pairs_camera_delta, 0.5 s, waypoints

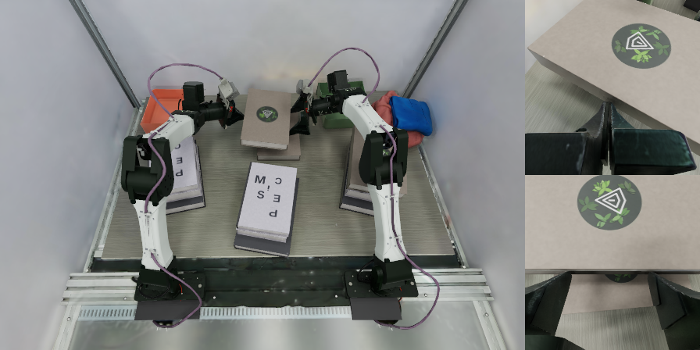R 106 -198 964, -92 11 37, 9 -87 48, 92. L -75 -212 955, 85 -22 47, 44 80 -42, 0. Camera 853, -2 -50 -87

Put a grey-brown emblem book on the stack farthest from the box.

R: position x=-143 y=+15 z=-123 rotation rx=+3.1 ry=-13.4 rz=-5.4 grip=+1 | L: position x=-81 y=+43 z=-124 rotation rx=+3.8 ry=+4.6 rz=-3.7
